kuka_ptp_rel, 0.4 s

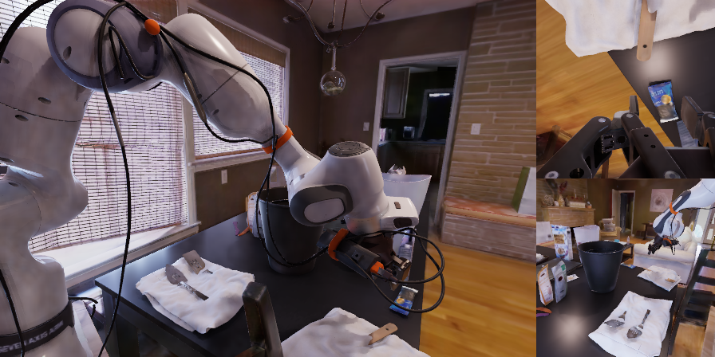R joints -53 26 17 -114 11 164 -33, 584 -408 177, 43 -11 -90, 25 97 0, 45. Camera 9 -600 524, 69 69 -20, 71 -71 1

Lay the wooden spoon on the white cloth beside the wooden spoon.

PTP_REL {A1 -0.24, A2 -0.04, A3 0.21, A4 -0.20, A5 -0.13, A6 0.10, A7 0.03}
GRIP(45.3)
